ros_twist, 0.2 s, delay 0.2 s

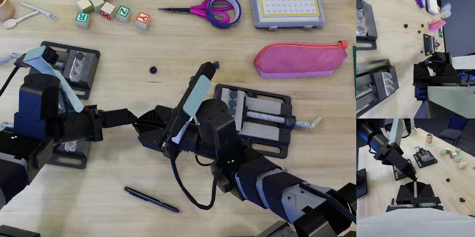R 266 28 107, 38 83 -40, 88 -46 -10, 10. L 274 49 122, 35 -78 -52, -25 -62 75, 31. Camera 8 -2 859, 33 -7 -94, -1 -100 7

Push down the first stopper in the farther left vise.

right_twist: {linear: {x: 0.000, y: 0.000, z: 0.000}, angular: {x: 0.00, y: 0.00, z: 0.00}}
right_gripper: {position: 0.000}
left_twist: {linear: {x: 0.000, y: 0.001, z: 0.002}, angular: {x: 0.00, y: 0.01, z: -0.01}}
left_gripper: {position: 0.032}
